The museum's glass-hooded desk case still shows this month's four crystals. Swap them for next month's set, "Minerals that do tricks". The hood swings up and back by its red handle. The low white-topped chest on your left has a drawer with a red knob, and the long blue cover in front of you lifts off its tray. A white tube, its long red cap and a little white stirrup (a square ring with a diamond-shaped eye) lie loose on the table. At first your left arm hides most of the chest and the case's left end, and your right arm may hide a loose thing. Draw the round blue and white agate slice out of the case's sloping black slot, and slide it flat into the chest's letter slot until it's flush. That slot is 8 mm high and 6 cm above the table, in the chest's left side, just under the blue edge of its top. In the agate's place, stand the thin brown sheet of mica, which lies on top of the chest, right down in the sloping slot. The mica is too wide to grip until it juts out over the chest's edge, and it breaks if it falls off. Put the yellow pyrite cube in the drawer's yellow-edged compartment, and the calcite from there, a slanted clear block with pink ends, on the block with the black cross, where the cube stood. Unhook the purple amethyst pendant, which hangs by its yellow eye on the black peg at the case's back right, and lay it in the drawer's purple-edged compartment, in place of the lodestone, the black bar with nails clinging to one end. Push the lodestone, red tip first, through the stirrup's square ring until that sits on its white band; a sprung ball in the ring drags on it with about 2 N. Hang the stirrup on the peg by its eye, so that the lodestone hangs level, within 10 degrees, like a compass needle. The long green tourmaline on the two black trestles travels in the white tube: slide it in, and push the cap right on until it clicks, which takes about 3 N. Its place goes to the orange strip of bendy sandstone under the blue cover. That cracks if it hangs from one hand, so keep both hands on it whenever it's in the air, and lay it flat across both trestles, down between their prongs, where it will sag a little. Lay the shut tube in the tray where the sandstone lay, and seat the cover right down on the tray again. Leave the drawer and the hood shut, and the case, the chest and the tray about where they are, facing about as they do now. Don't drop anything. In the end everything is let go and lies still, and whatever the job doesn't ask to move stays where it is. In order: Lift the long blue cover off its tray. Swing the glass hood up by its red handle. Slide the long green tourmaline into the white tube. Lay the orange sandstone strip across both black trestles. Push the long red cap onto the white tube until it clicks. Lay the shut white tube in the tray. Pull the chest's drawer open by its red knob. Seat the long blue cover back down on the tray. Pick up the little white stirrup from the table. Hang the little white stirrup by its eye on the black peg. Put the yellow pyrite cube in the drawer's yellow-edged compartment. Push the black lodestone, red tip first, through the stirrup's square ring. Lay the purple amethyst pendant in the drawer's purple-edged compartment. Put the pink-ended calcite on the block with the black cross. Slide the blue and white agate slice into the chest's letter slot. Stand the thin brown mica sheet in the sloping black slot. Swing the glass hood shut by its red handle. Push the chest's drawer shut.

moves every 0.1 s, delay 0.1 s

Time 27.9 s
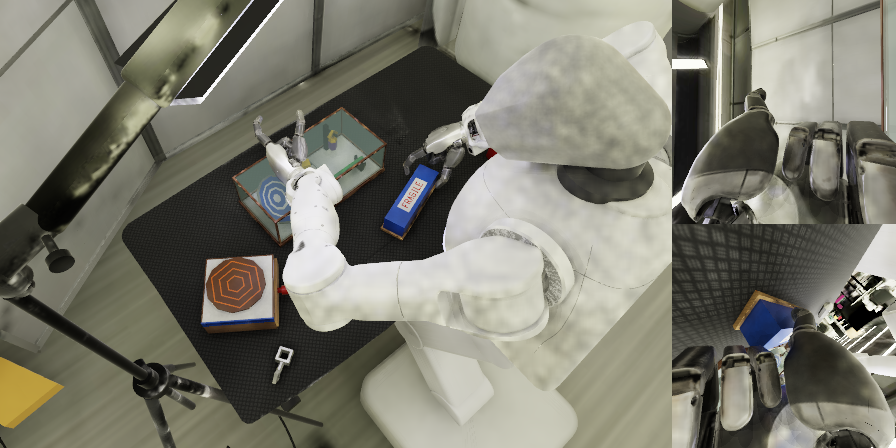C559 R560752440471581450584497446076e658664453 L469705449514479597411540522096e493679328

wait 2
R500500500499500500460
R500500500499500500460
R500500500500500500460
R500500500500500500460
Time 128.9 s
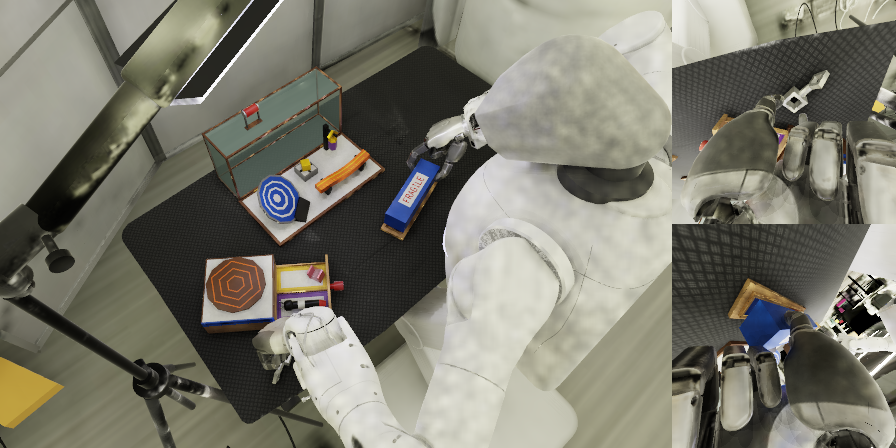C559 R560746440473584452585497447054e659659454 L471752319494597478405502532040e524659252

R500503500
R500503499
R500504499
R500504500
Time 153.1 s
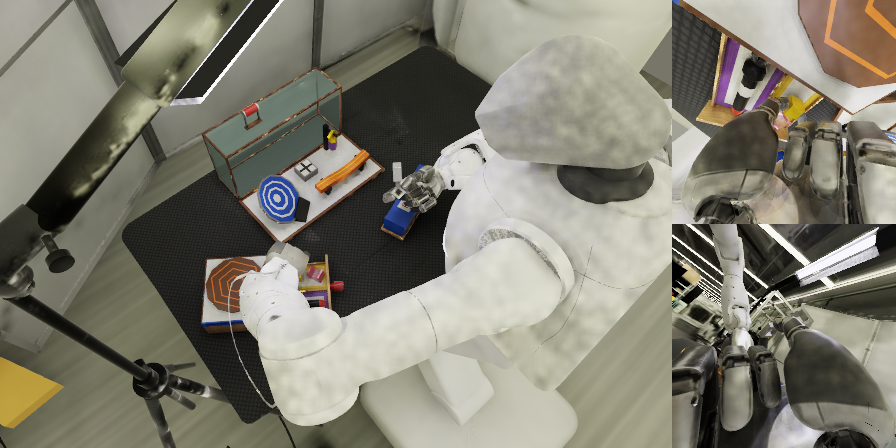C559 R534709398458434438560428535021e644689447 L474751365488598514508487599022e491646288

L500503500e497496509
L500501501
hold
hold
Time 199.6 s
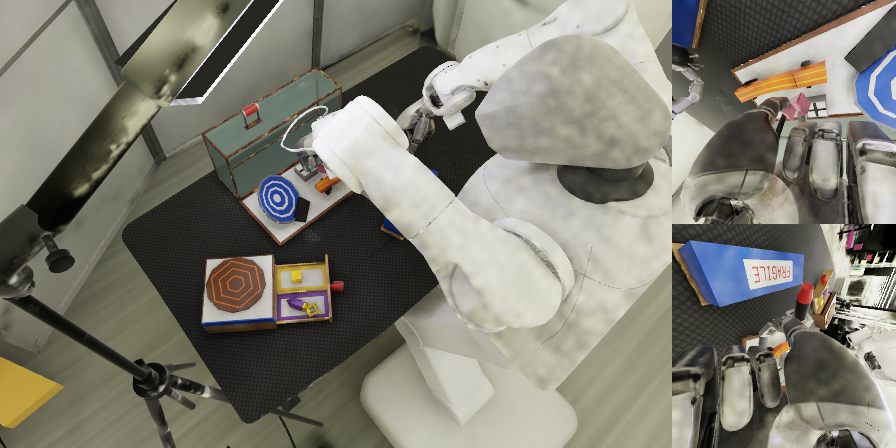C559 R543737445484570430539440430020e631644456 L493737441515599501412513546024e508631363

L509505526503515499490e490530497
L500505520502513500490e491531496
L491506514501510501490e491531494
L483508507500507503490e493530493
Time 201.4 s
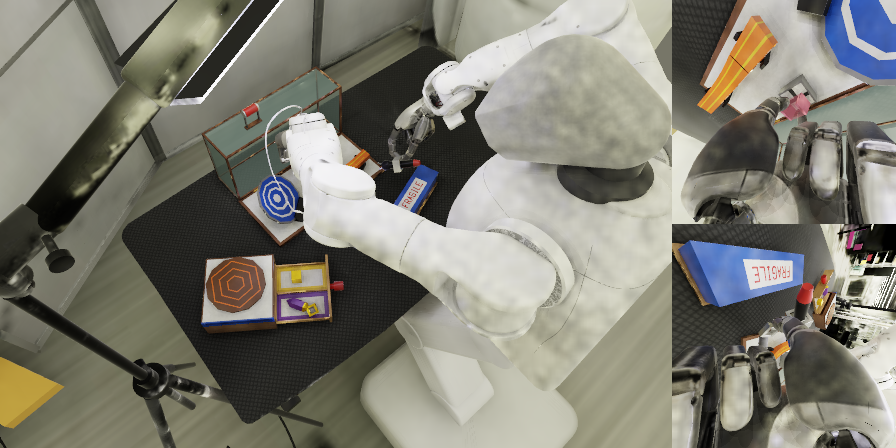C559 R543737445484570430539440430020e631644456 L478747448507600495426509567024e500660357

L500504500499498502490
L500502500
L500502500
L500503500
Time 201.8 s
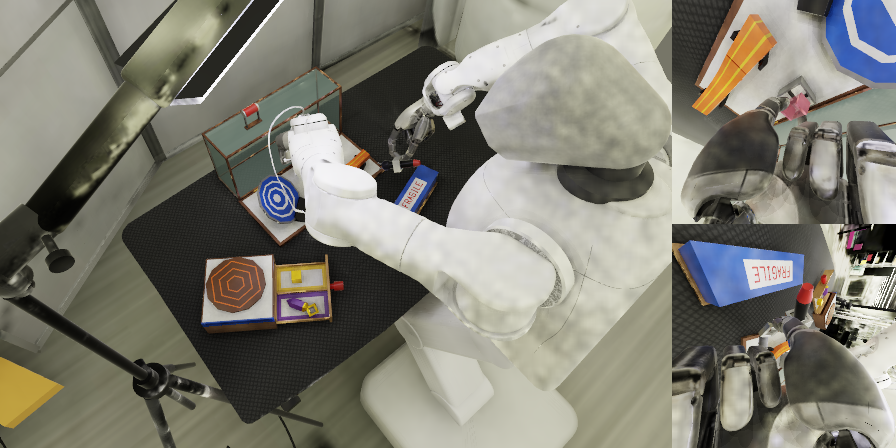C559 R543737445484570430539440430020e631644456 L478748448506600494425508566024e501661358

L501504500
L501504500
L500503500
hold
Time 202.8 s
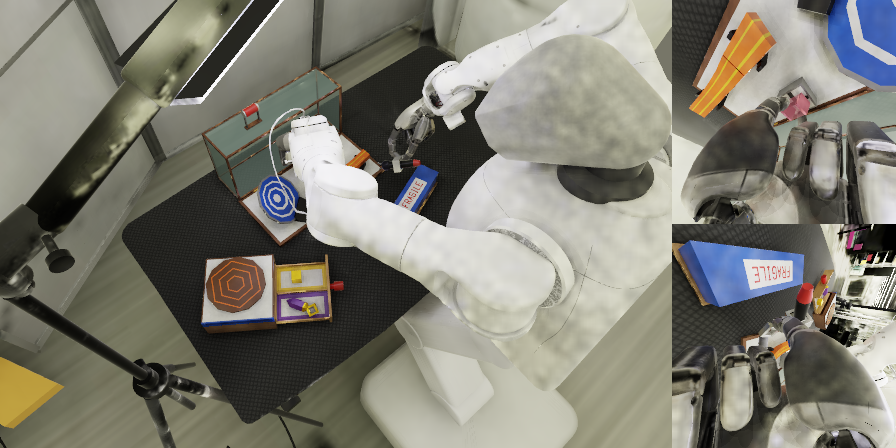C559 R543737445484570430539440430020e631644456 L478749448506600494425508566027e501662358

hold
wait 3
L500486500
L500472500
L498480500
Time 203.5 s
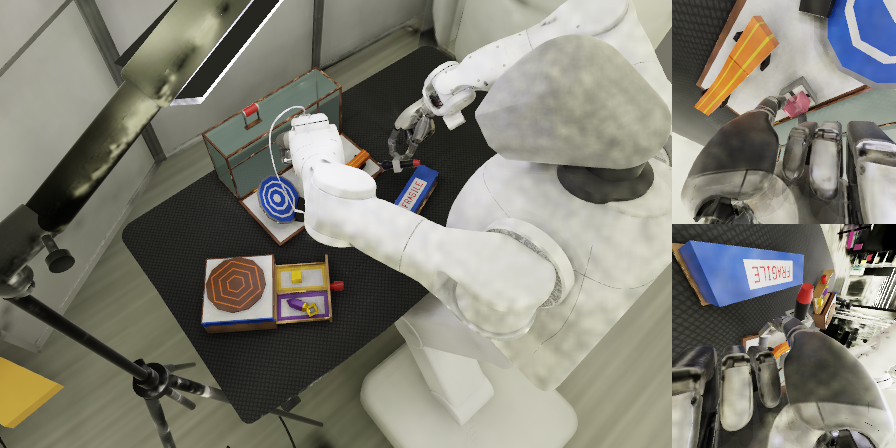C559 R543737445484570430539440430020e631644456 L478746448506600494425508566031e501660357

L499495500
hold
hold
L498499496500499498500e498498498
L490496486500497494500e492494489
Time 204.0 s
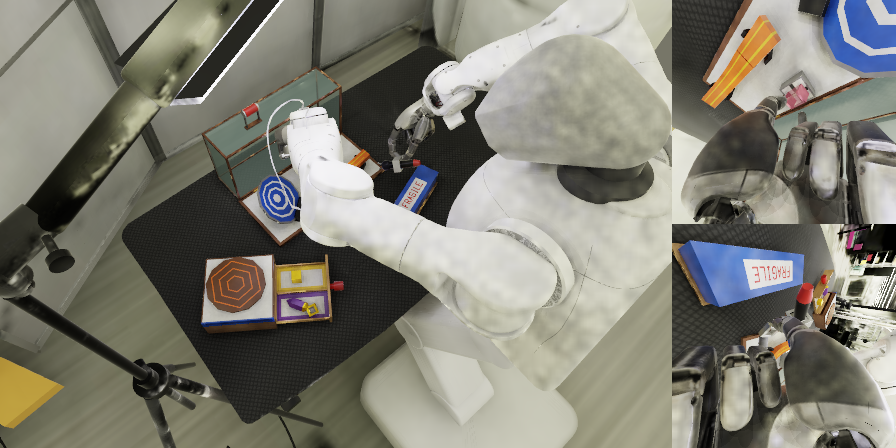C559 R543737445484570430539440430020e631644456 L478742447507600494425509565031e498656354

L479490474502495488500e484488477
L472483462504492482500e479482465
L469475454507488478500e477479455
L471467451511486475500e479478447
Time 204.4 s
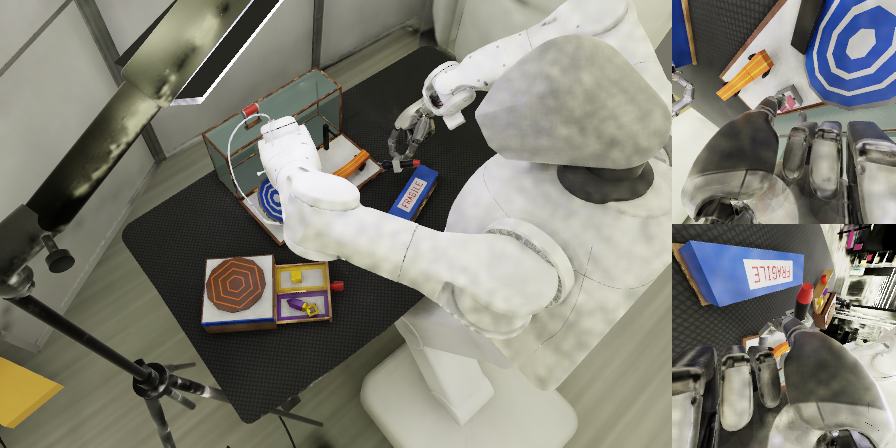C559 R543737445484570430539440430020e631644456 L470737435528596501423523559031e492651344

L473460451516485474500e484480442
L475455452519484473500e489483439
L478452455522484474500e495488440
L480453460523485478500e500492445
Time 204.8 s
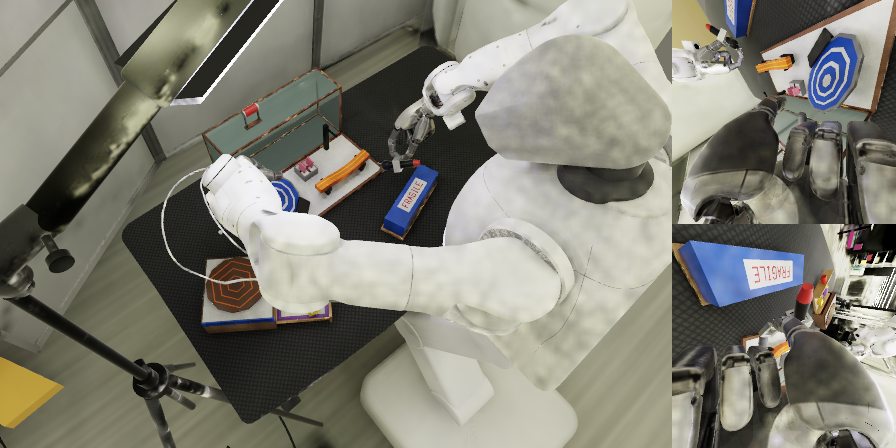C559 R543737445484570430539440430020e631644456 L460719415560573533424541550031e486644321

L482458466521486482500e503496453
L487467475517489486500e504499466
L492480484510494492500e503500480
L497492494504498497500e501500492
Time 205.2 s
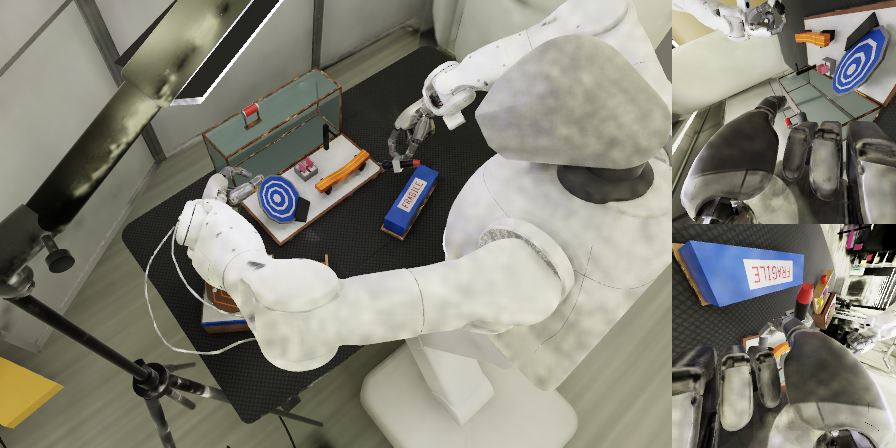C559 R543737445484570430539440430020e631644456 L454703403566544560425546548031e487642303

L500498499
hold
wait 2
L496510502497497498500e499502506
L489535507489492493500e496508520
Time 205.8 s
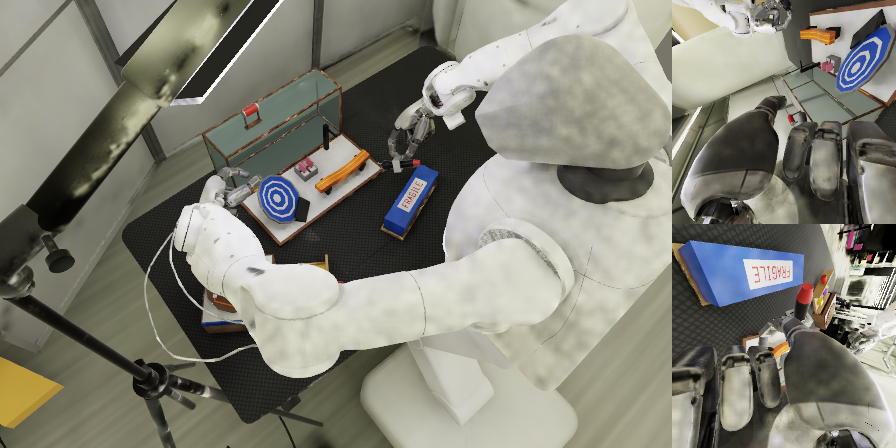C559 R543737445484570430539440430020e631644456 L453703402566542563425548546031e487644304

L487561511481487487500e495517536
L495575511478485483500e496525542
L505571508480488484500e499527537
L508548505487493489500e501520525
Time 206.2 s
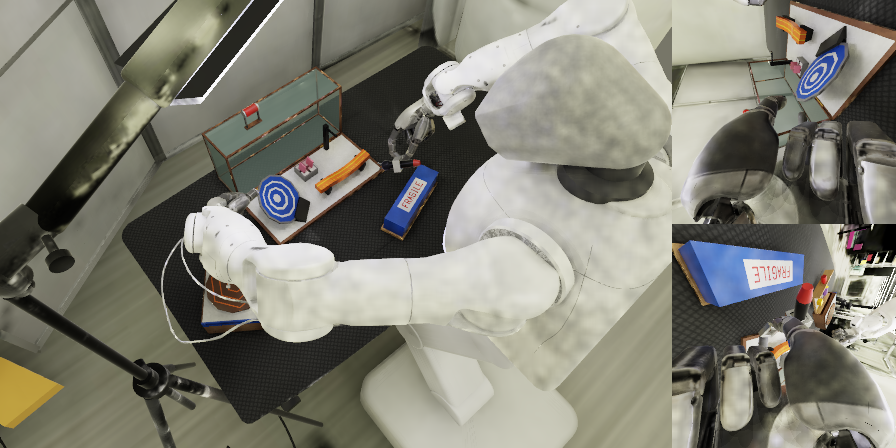C559 R543737445484570430539440430020e631644456 L449728406562546563431570517031e486649315

L505520502495497496500e501509510
L502503501
hold
hold
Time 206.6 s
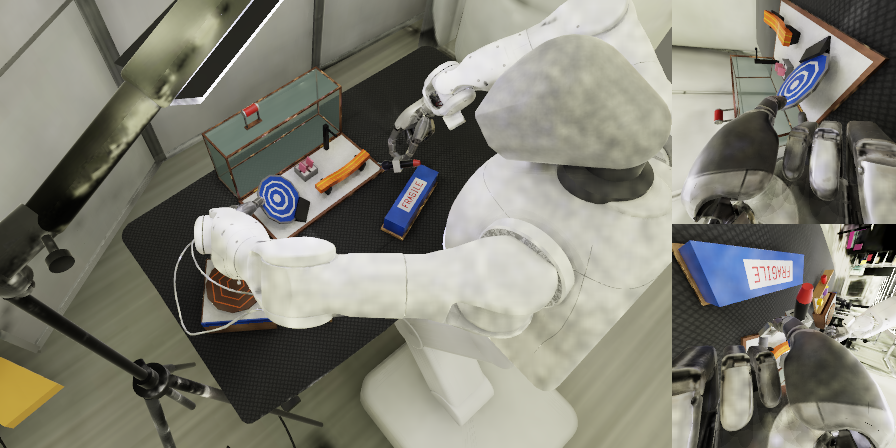C559 R543737445484570430539440430020e631644456 L451736407563547562435575509031e486653320

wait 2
R498500498499501500490e499501500
R494499494497502501490e498504500
R487498488494505502490e497508501
R481497483490508503490e496512501
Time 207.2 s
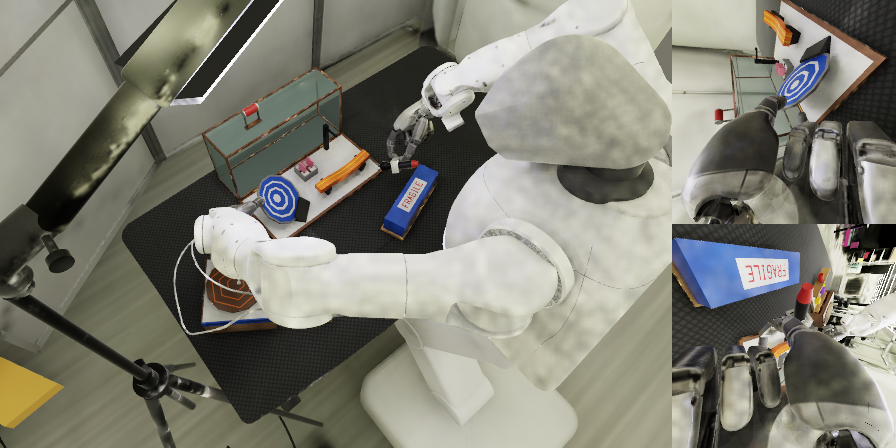C559 R540737442480566428537437432020e631646456 L451736407562547562435575509032e486653320

R477496479487510504490e495515500
R474495476485512504490e494518500
R472494474482514503490e494521499
R470492473479515503490e494525499
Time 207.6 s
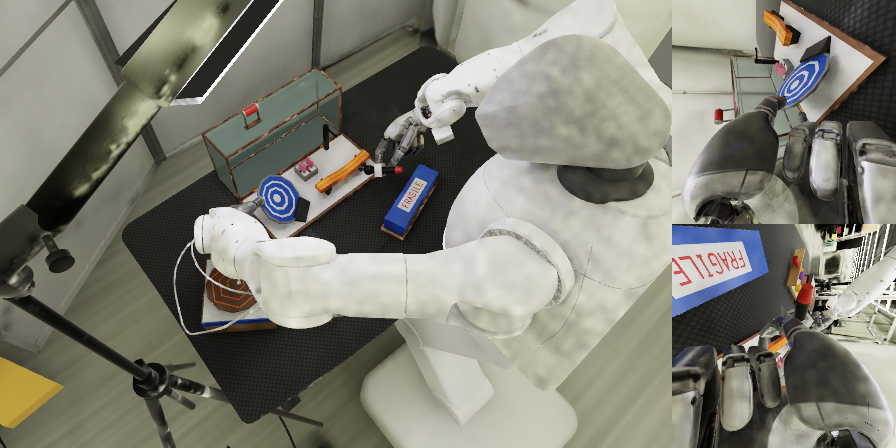C559 R530735433465549420531426440020e629652456 L451736407562547562435575509032e486653320

R470491473476517502490e494527497
R471490475474518500490e495528496
R472490478472518498490e496531495
R474491480470519496490e497532493
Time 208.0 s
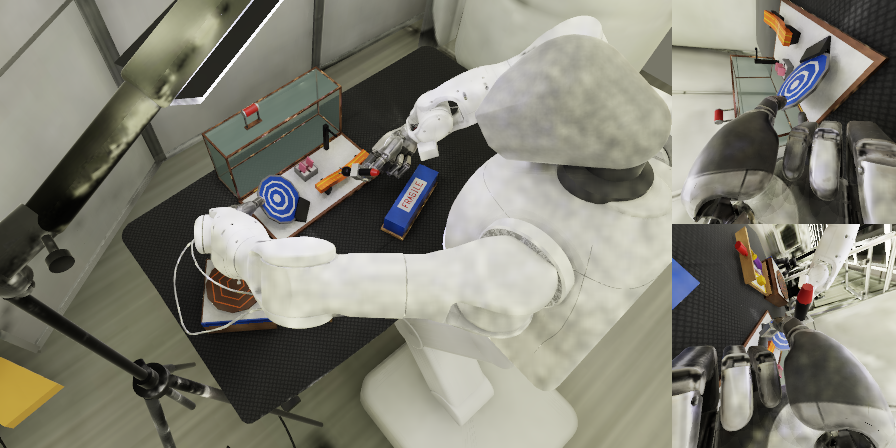C559 R517730422443518420519408466020e627664454 L451736407562547562435575509032e486653320

R478492483468519495490e498532492
R480493486466518493490e500532490
R484495488465517492490e501532488
R487496490465516491490e503531487
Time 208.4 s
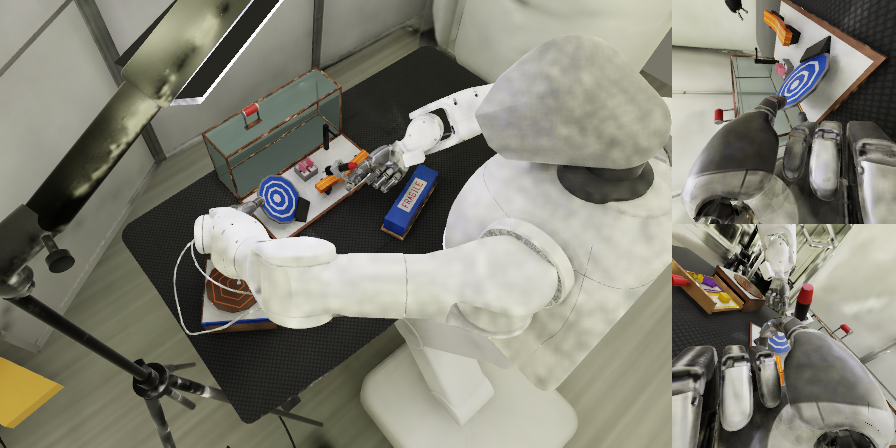C559 R507726415422488439507401511020e626678451 L451736407562547562435575509032e486653320

R490497493464515491490e504530486
R493498495465513491490e505528485
R495500497466511491490e505527485
R497500498467509492490e506524485
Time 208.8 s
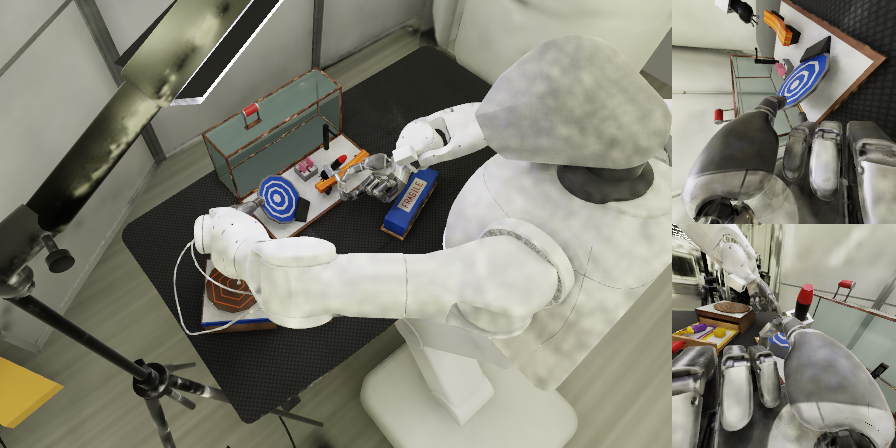C559 R503724413409474468502420560020e628690445 L451736407562547562435575509032e486653320

R500500499469508493490e507522485
R501500501471507494490e507519486
R501500502475505495490e506516487
R502500502479504497490e505514489
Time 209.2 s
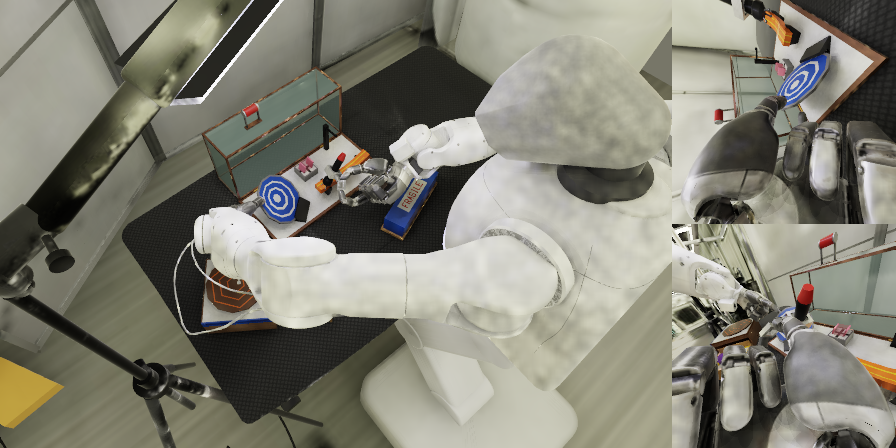C559 R503724413404475492504455589020e631699439 L451736407562547562435575509032e486653320

R502500502483504498490e505510491
R502500502488502498490e504507493
R501500501493501499490e502504496
Re501502499
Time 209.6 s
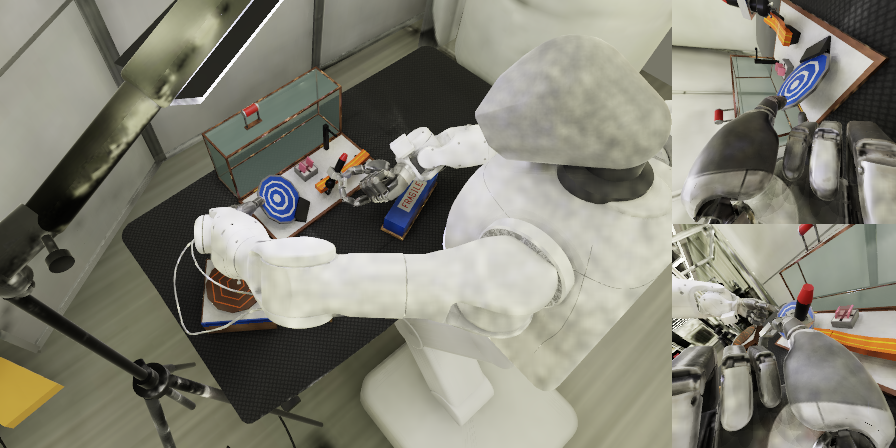C559 R503724414403478502507476597020e632703435 L451736407562547562435575509032e486653320

hold
hold
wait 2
R499499502499501500490e500500500
R496498509495504499490e499502498
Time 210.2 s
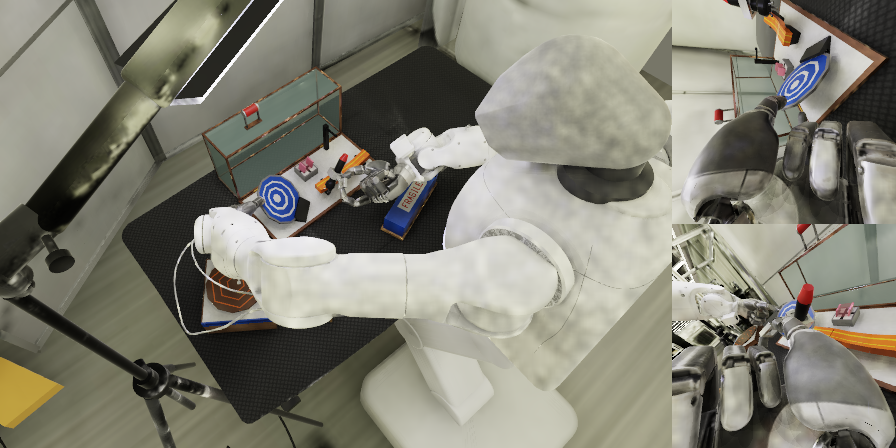C559 R503723414403478503508477597020e632704434 L451736407562547562435575509032e486653320

R493498518490507498490e498504496
R492498526486510498490e498505494
R492499532482513497490e497507492
R493502536478514496490e497508490
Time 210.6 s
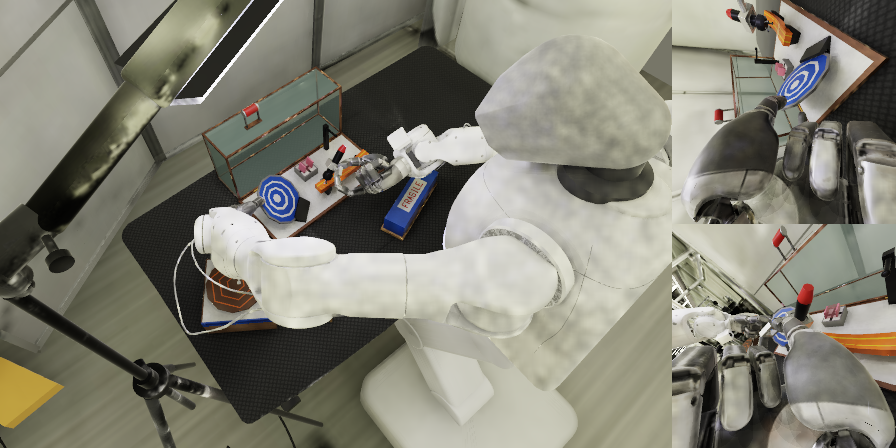C559 R500722424403482518520494598020e632705433 L451736407562547562435575509032e486653320

R495505538476514497490e496508490
R497508539474515497490e496508489
R500512539472514496490e496508488
R503516536472513497490e496508488
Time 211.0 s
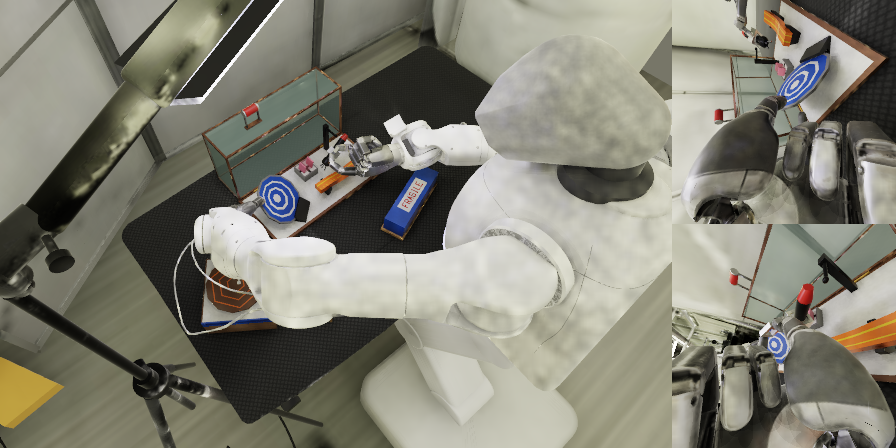C559 R498724442410499544542528586020e630709428 L451736407562547562435575509032e486653320

R505517531473512498490e497508488
R506518526475510499490e497507489
R507517521478508499490e498506491
R507515515481507499490e499505492
